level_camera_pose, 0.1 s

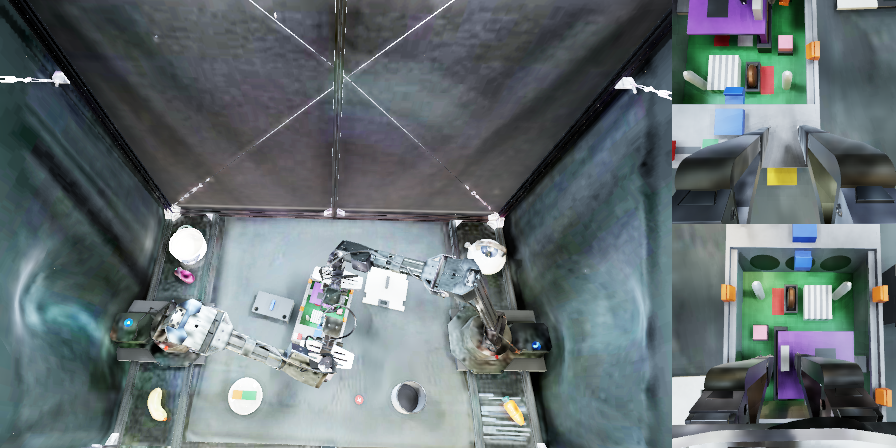R 18 1194 340, -11 93 -35, -97 -2 25, 19. L 8 1181 202, 15 83 53, 97 -1 -25, 20. Camera 1251, 2 89 45, 100 -2 0
R505798335489593465403498525019 L502795300515583553597499475020

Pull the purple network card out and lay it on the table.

R505800335489593464403499526019 L501796299514584552597500475020
